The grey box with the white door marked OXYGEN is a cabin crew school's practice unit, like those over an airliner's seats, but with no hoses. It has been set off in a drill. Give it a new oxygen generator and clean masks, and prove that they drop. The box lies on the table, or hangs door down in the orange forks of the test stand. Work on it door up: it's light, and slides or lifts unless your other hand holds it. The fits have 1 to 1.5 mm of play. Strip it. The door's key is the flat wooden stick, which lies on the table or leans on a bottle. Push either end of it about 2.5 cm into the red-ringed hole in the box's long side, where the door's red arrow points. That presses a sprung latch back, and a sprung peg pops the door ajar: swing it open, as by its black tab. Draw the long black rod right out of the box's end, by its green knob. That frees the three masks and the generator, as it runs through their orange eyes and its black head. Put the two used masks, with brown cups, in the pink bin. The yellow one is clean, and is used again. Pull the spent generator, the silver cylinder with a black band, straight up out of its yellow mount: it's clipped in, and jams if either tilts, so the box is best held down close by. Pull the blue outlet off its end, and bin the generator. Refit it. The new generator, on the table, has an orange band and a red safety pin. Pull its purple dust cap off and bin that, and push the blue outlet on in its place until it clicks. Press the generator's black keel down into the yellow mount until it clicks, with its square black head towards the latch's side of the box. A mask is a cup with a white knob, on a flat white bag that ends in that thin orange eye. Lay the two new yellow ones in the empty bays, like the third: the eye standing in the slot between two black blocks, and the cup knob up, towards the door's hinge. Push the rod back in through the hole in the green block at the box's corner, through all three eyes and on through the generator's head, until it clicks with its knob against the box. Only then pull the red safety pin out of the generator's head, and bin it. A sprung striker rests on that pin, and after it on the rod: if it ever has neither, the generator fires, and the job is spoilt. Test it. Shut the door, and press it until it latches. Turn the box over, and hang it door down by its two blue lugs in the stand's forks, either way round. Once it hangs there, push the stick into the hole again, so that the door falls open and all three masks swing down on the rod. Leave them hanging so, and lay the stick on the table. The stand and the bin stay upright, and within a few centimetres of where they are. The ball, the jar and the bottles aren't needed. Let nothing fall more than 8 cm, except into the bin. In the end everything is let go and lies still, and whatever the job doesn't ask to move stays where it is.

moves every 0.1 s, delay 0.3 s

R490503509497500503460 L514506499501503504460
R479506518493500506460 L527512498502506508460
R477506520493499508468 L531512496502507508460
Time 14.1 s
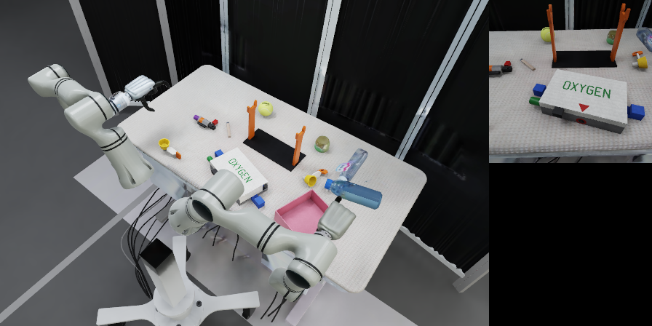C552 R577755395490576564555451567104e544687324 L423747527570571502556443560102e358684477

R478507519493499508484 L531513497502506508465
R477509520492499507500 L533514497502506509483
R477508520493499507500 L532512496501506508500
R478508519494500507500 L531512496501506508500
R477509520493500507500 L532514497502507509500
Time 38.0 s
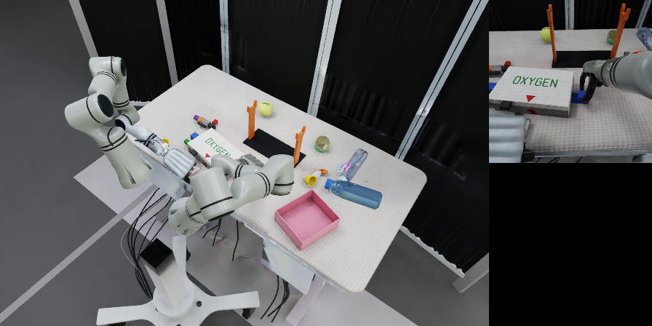C552 R504788462444580519558521579028e535711398 L452788459500600499569499428011e399687495

R502501500 L503502503
R502501500
R502501499
R502501499
R502501500
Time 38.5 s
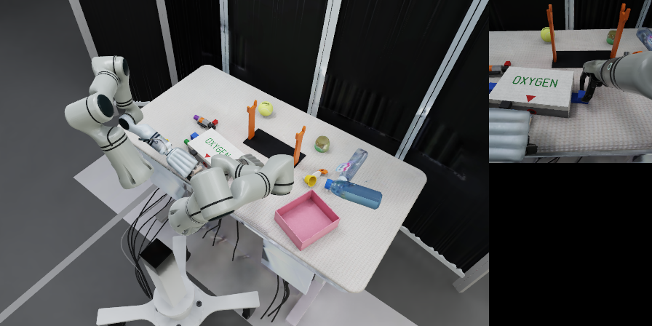C552 R504788462444580519558521579028e535710398 L454789461499600501569501428011e400687495

R502501500
R502501499
R502501499
R502501500
R502501500
R502501499
R502501500
R502501500
R502501499 L501500503
R502501500 L502500505
R502501500 L504500507
R502501499 L505500506
R502501500 L504500504
R502501500 L504500503
R502501499 L505499504
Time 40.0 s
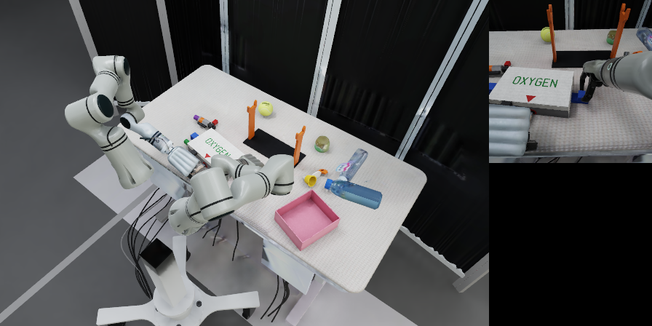C552 R504788462444580519558521579028e535710398 L455789463498600501569502428011e401686495

R502501500 L504499503
R502501500 L502500502
R502501499
R502501500
R502501500
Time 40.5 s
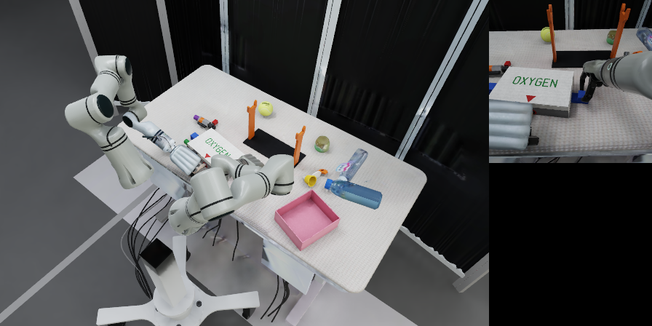C552 R504788462444580519558521579028e535710398 L457789464498600501569502427011e403686495

R502501500
R502501500
R502501499
R502501499
R502501500
R502501500
R502501500
R502501499
R502501499
R502501500 L503500502
R502501500 L505500504
R502501499 L506499505
R502501499 L506499506
R502501500 L506500506
R502501500 L506500506
